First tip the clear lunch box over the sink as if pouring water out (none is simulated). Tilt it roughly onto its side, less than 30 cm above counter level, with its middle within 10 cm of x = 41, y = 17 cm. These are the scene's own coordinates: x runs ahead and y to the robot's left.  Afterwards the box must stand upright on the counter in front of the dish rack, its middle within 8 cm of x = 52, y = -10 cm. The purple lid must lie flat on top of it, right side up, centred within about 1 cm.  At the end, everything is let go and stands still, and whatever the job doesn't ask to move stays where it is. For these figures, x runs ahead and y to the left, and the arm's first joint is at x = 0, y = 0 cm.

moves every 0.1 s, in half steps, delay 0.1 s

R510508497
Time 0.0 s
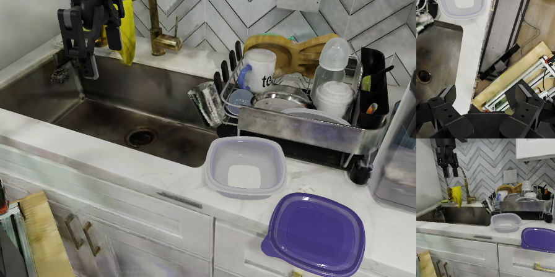C540 R463563371499600500481500402085

R520516494502500500500
R545536486508498499494
R565554480512498499494
R590576472514498499487
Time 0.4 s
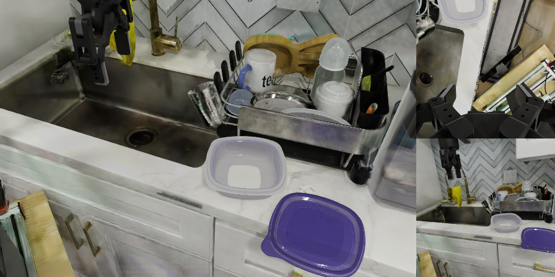C540 R468566370500600503481503402082

R602588467516498499492
R609596464518496498486
R609596464518496498492
R609596466518496498487
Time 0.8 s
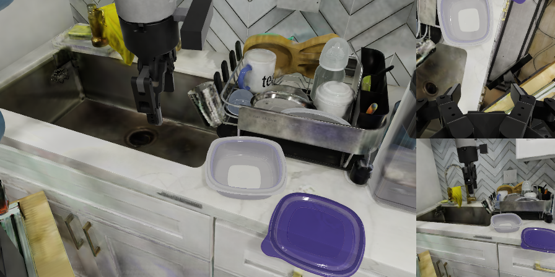C540 R487580364502599513483513402069

R609596466518498498493
R609596466518498498487
R609594464518498498493
R598584467516496499488
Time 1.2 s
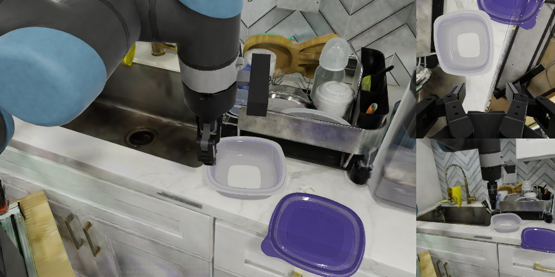C540 R507597358503597524485524404056

R586574472514498497494
R559550481510498497493
R541534486506500499500
R516516495
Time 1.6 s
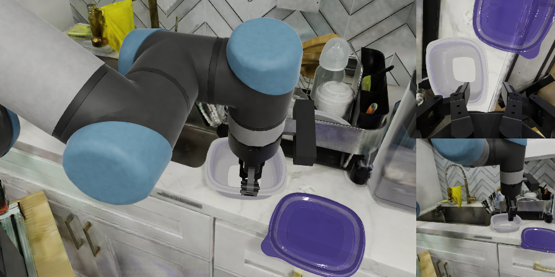C540 R522608354505595531487532406046

R508508497
hold
hold
R496504500
R496504500
R498504500
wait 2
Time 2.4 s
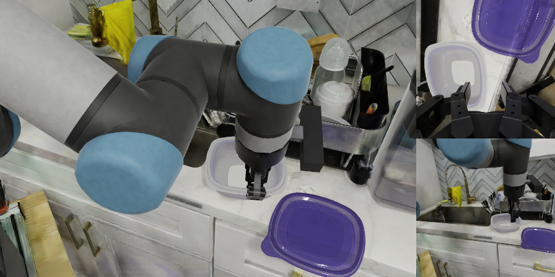C540 R523610353504595532487532406045

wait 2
R497514506500498500500
R493528513500496500500
R490552525500492500500
R487566533500490500500
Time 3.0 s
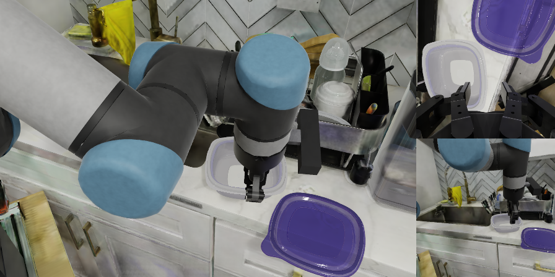C540 R523613354504595532489532406045

R491572533500492500494
R494566529500496500494
R498550520500498500491
R498538518
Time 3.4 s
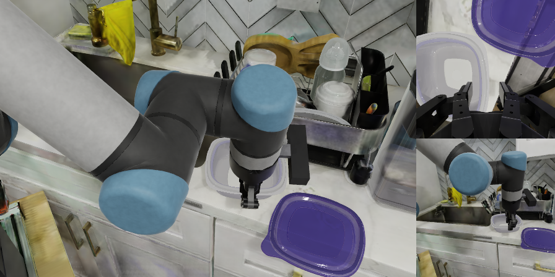C540 R522624359503595532492532406039

R499520510500500500489
R499510506500500502492
R498502502500500502480
R498500502500500500488
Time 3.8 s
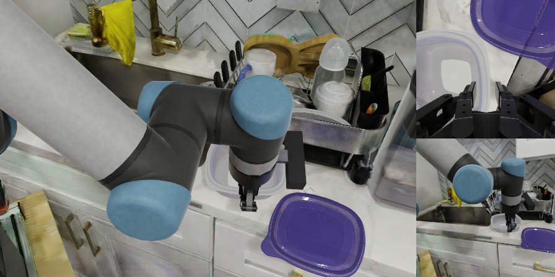C540 R522628360503595532492532406028

R500500502500500500472
R500500502500500500484
R500500502500500500484
R500500502500500500488
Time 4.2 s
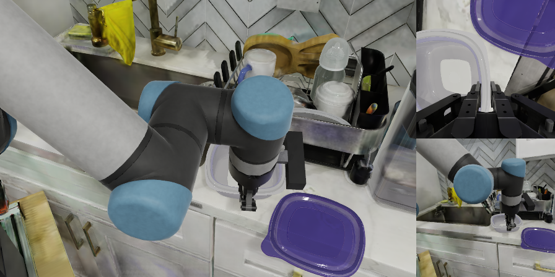C540 R521628361502595532492532406012

R498500502500500500488
R498500500500500500488
hold
hold
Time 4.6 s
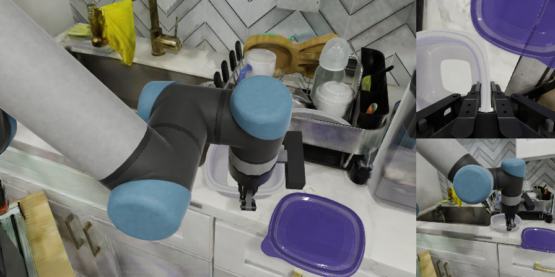C540 R521628361503595532492532406012

hold
R495486494
R491474489
R480446476
R471426464
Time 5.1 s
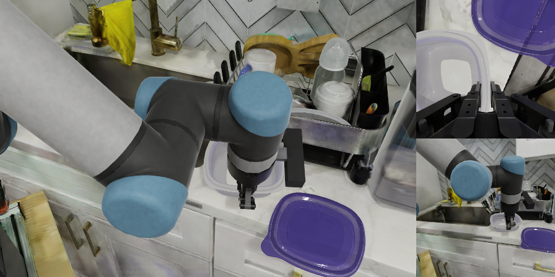C540 R520625360503595532492532406012

R446420475500506502490
R427430494500510504490
R398452525501518506490
R383462542503522506490
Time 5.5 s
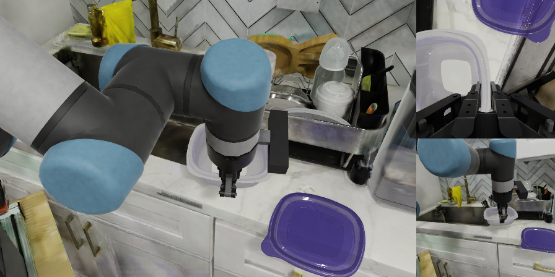C540 R510613357502595532488532406012

R370470556503526506490
R371470558503526506490
R371470560501526508490
R371472560503526510490
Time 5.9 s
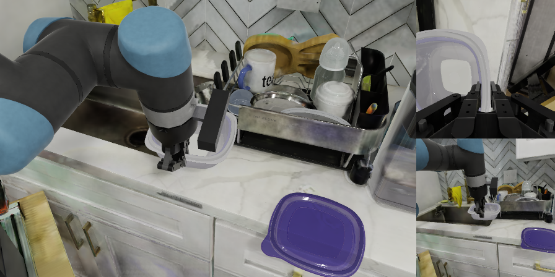C540 R488607366503594533472533410012

R384472568506520522490
R394474574511516529490
R413474586518508547490
R426474591523506554490
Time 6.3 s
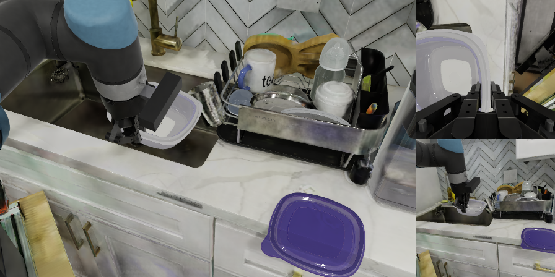C540 R467603379494593537457531415012

R442474591526502564490
R447476587526500566490
R460484568528500566490
R470490553528500566490
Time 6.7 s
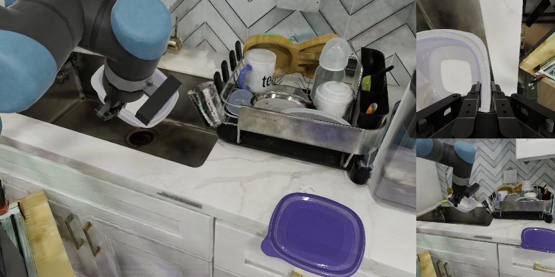C540 R456599394461577551445525420012

R485500531528500566490
R492502521528500566490
R497506512530500568490
R497504512530502566490
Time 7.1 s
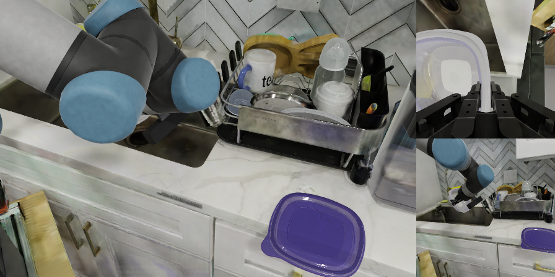C540 R452599400435544562437513424012

R499506512528500564490
R499504510525502560490
R503504506518500545490
R502502504513502531490
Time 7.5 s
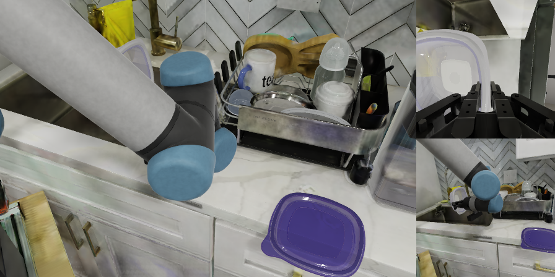C540 R451600403425506566434500425012

R504502502505500514490
R502500502503500506490
hold
hold
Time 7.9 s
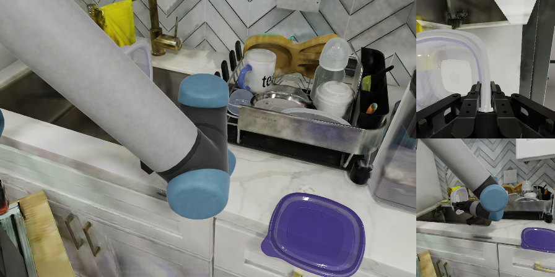C540 R451600403425496566434497425012

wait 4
R502498498497500492490
R502498498495500486490
R501496494487500467490
R501496492480500454490
R503494488474500438490
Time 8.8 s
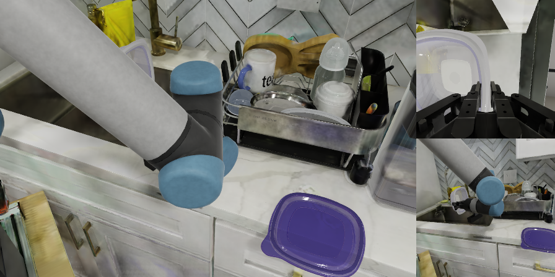C540 R452600402425508566434501425012

R505494488472500436490
R505492486472500434490
R505492488472502434490
R510496479472502434490
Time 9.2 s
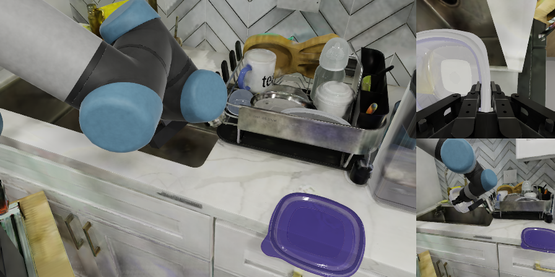C540 R453598400437548561437515424012

R515500471472500434490
R528508447472500434490
R536514433472500436490
R549522415472502436490
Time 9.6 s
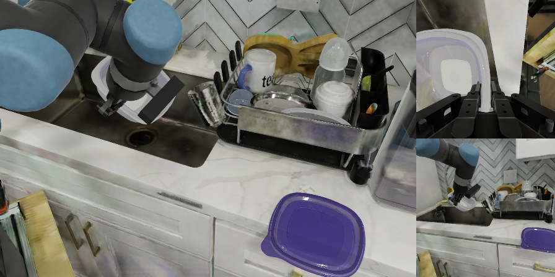C540 R457598394464579550446526420012

R556524409473500438490
R570528408477500446490
R581530413480500454490
R600534423487502469490
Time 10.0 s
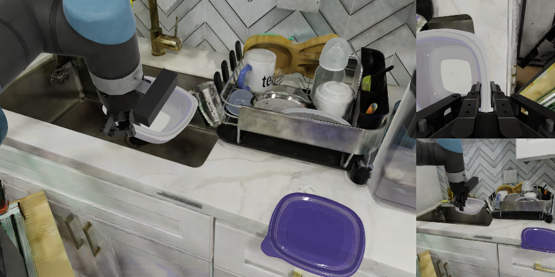C540 R469602378496593537457532416012

R608538430492500481490
R619542435495500490490
R623542437495500490490
R615544442495502492490
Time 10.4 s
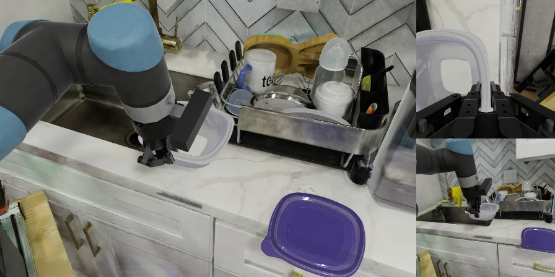C540 R488609366509595531461532414012

R606546447497500492490
R571560462
R544570476
R515566491
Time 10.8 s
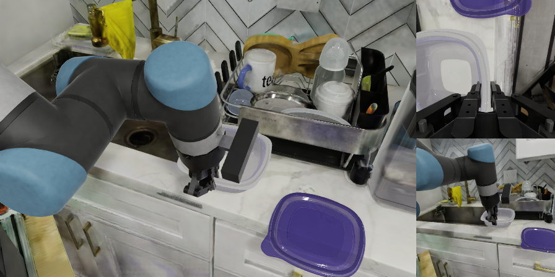C540 R505618358513595530463533413012

R507554493
R500538496
R498530498
R498516500500502500514
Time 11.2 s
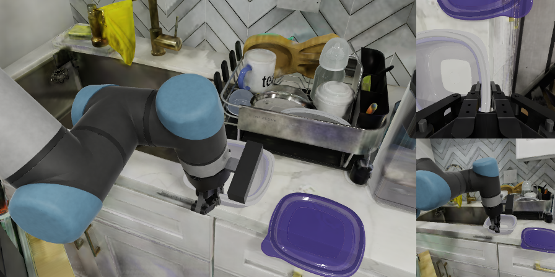C540 R507626357513595530463533413012

R498510498500502500510
R496506498500500502524
R494506501500500502517
R496504500500500502512
